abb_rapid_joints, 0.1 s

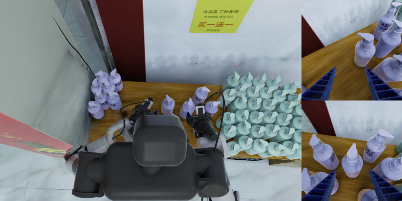R joints 24 -24 2 -138 -20 51 -88, 334 -255 252, 78 13 -61, 17 -99 0, 69. L joints -17 30 -49 -123 -2 59 56, 365 -12 243, 66 -45 -60, -57 -82 0, 62. Camera -40 3 1474, 34 -1 -94, -1 -100 0
T_ROB_R: MoveAbsJ [23.9,-23.8,2.3,-138.0,-20.4,51.5,-87.8], vmax, fine, tool0;
T_ROB_R: g_MoveTo 69.2;
T_ROB_L: MoveAbsJ [-17.1,30.2,-49.2,-123.2,-2.1,58.5,55.9], vmax, fine, tool0;
T_ROB_L: g_MoveTo 61.9;

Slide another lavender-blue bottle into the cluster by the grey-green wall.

T_ROB_R: MoveAbsJ [25.5,-24.1,2.3,-137.6,-20.8,49.5,-88.5], vmax, fine, tool0;
T_ROB_R: g_MoveTo 67.9;
T_ROB_L: MoveAbsJ [-20.8,29.7,-50.3,-120.7,1.8,57.6,58.3], vmax, fine, tool0;
T_ROB_L: g_MoveTo 62.7;
